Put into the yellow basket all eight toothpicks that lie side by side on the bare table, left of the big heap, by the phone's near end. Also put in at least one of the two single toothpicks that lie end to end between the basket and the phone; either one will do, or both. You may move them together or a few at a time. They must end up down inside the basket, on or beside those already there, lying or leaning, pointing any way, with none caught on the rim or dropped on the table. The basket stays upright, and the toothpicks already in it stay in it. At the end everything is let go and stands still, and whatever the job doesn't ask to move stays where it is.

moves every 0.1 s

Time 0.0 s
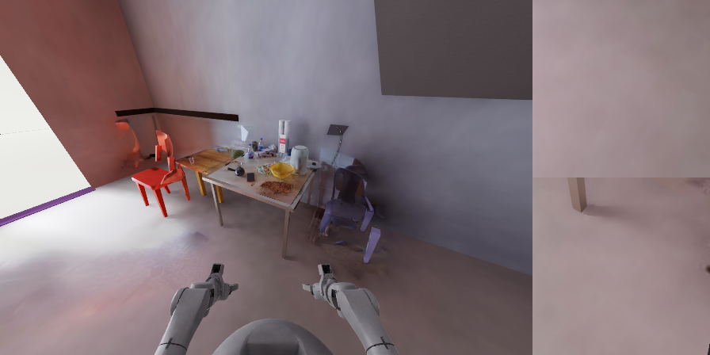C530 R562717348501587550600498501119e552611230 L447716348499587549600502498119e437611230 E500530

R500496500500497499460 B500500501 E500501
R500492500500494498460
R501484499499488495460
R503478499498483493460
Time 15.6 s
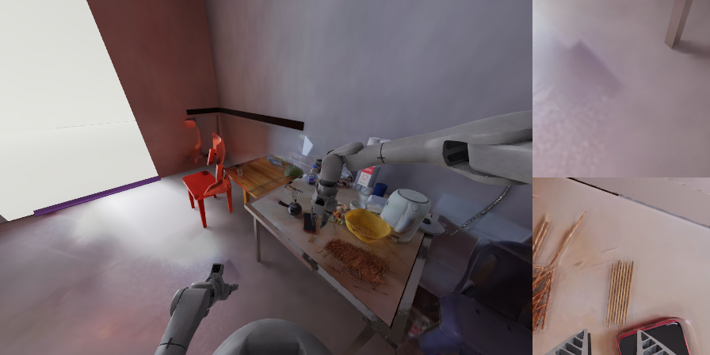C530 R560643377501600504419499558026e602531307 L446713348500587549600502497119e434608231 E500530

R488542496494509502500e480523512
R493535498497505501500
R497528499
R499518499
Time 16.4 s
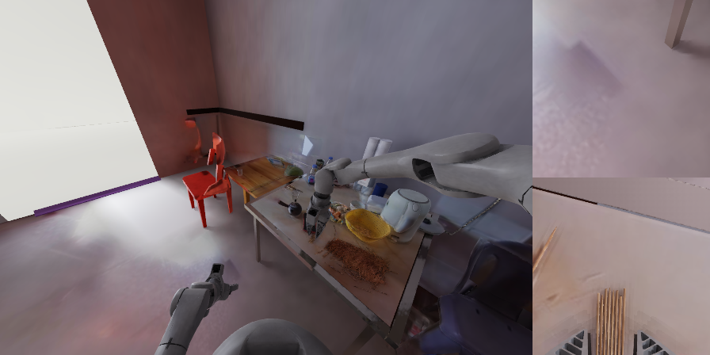C530 R557658377500600500422500563026e596540310 L446713348500587549600502497119e434608231 E500530

hold
R501503500
R501506500
R502509500
R502510500
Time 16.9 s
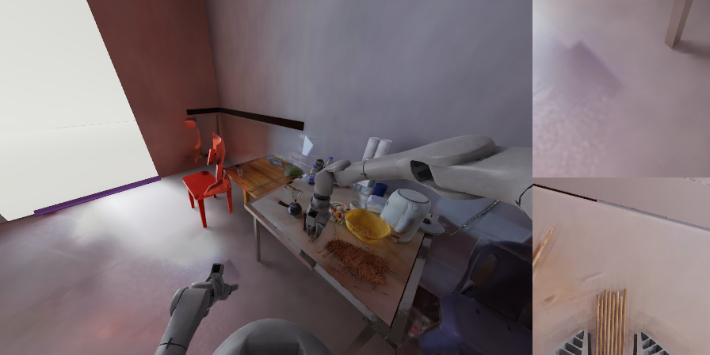C530 R557660377500600500423500563026e595541310 L446713348500587549600502497119e434608231 E500530

R501509499
R500508499
R501506500
R501505500
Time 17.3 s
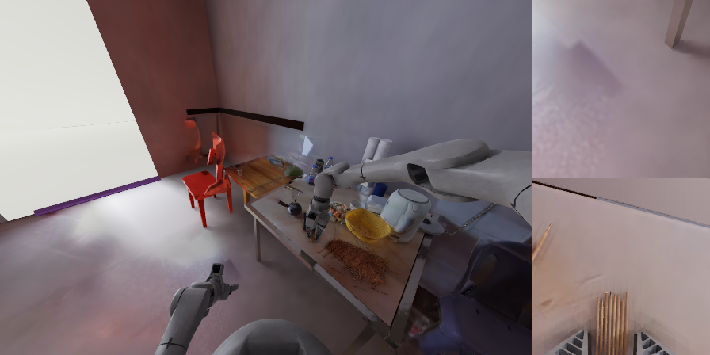C530 R557662377500600500423500563026e595542310 L446713348500587549600502497119e434608231 E500530

R501504500
R500503499
R500502499
R500502500
R500503500
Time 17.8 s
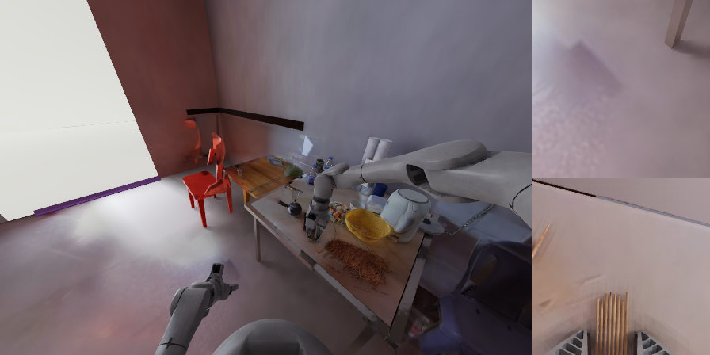C530 R557663377500600500423500563027e595543310 L446713348500587549600502497119e434608231 E500530

R500503500
R500503499
R500503499
R501503500
R501503499
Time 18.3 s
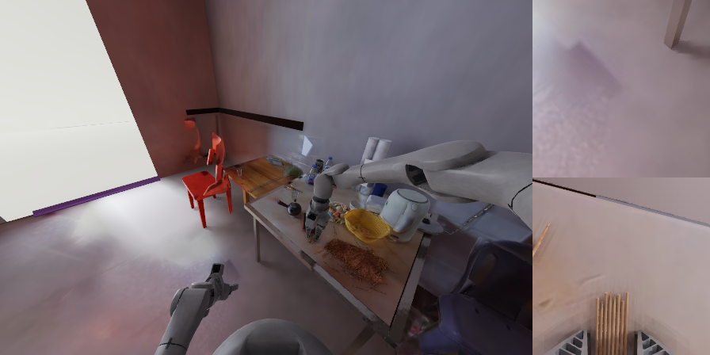C530 R557663377500600501422499563027e594543310 L446713349500587550600502497119e434608231 E500530

R502503499 B502501505
R502503499
R502503499
R502503499
R502503499
R502503499
R502503499
R502503499
R502503499
R502502499
R502500499
R502500499
hold
R501501499500500500485
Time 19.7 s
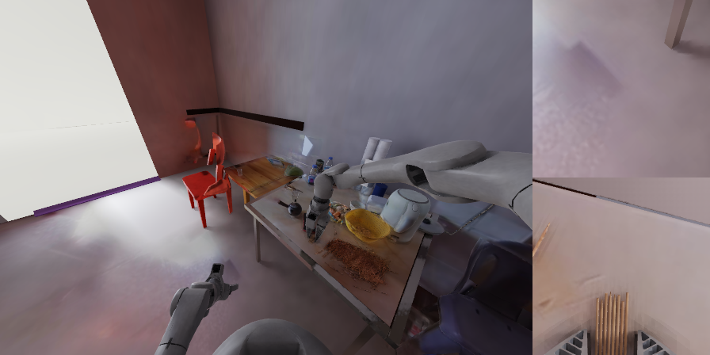C530 R557663377500600500422500563023e594543310 L446713349500587550600502497119e434608231 E500530

R501501499500500500485
R500501500500501500493
hold
hold
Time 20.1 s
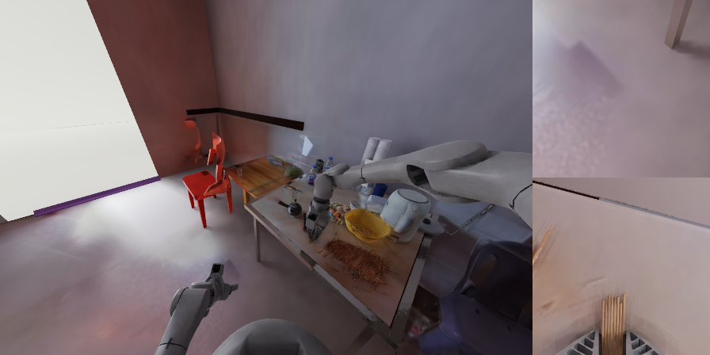C530 R557663376500600500422500563013e595543310 L446713349500587550600502497119e434608231 E500530

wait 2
R500501501
R500502501
R500503501
R500503501
R500503501
R501503501
R501502501
R501502501
R501503501
R500503501
R501502501
R501502501
R501503501
R500503501
R501502501
R501502501
R501503501500500500495
R501503501500500500495 B502501506
R501502501500500500495
